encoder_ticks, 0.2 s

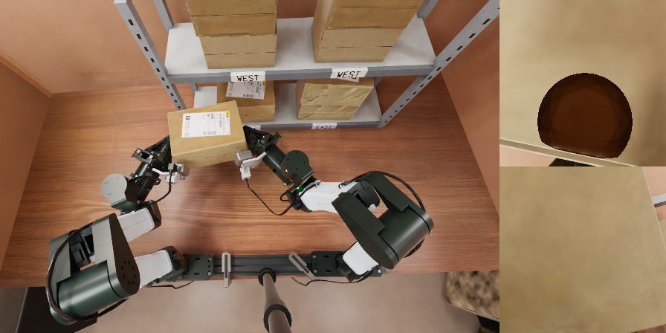R joints 37 105 33 75 -5 -76, 363 36 203, 75 66 8, 11 -24 96, 0. L joints 23 87 13 76 49 80, 337 251 208, 90 -44 2, -3 -12 -99, 0. Camera 50 10 786, 33 3 -94, -2 -100 -4
2472,3242,2424,2898,1988,1187,0,2310,3041,2193,2913,2611,2960,0

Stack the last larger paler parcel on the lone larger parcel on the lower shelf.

2486,3219,2415,2903,1951,1197,0,2294,3026,2195,2916,2626,2951,0
